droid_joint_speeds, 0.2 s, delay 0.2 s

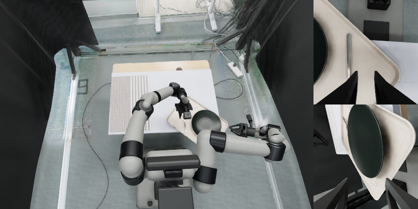R joints -10 101 -46 -82 90 37 -78, 210 -450 96, 35 79 -50, -19 -46 -87, 49. L joints -72 -13 -96 -47 16 -40 -80, 310 -134 110, -50 8 -86, -2 99 10, 22. Camera -37 54 1235, 37 -2 -93, -7 -100 0

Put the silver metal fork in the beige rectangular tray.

done
